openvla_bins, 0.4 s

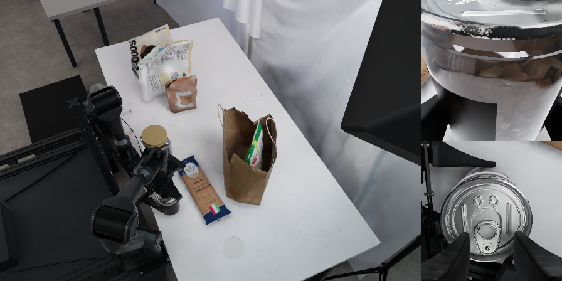R -158 183 1203, 2 59 80, 77 51 -39, 34. L -155 226 1292, 67 74 -7, -69 59 -43, 74. Camera 1217, 0 -59 -81

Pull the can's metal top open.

127 133 136 125 126 129 85 128 128 128 128 128 128 84
